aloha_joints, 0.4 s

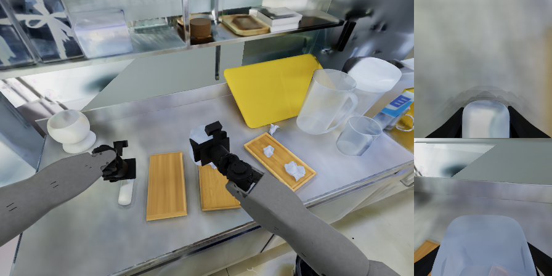R joints -19 -23 43 106 -34 -22 -21, 632 49 179, 88 45 -16, 46 -89 -1, 74. L joints 50 62 -73 -98 116 35 -50, 600 330 27, 37 3 -93, 8 -100 0, 41. Torso joints -318. Base. Head -4 47. Camera 164 54 683, 68 -3 -74, -5 -100 0
[0.864, 1.080, -1.267, -1.712, 2.030, 0.611, -0.870, 0.46, -0.335, -0.404, 0.754, 1.848, -0.593, -0.379, -0.362, 0.83, -0.318, 0.000, 0.000, 0.000, -0.066, 0.820]

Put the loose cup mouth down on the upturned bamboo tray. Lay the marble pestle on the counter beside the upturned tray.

[0.857, 1.080, -1.257, -1.710, 2.035, 0.618, -0.876, 0.00, -0.337, -0.379, 0.755, 1.818, -0.573, -0.394, -0.329, 0.61, -0.318, 0.000, 0.000, 0.002, -0.065, 0.820]
